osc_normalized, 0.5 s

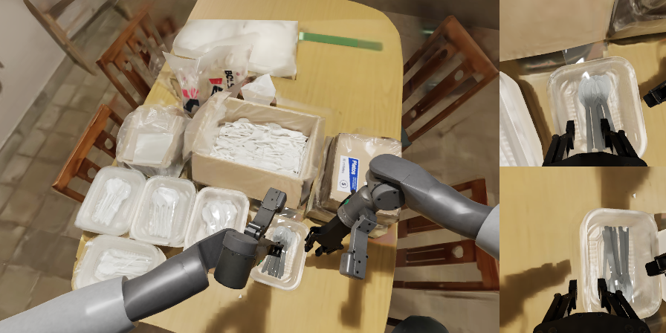R 281 -271 83, -21 53 -83, 56 76 34, 26. L 336 -171 91, 14 -38 -92, -69 -70 18, 35. Camera 251 -87 803, 39 -14 -91, -33 -94 0

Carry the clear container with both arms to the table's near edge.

[0.006, 0.045, -0.037, 0.000, 0.000, 0.000, 0.27, 0.054, 0.004, -0.066, -0.043, 0.076, -0.052, 0.27]
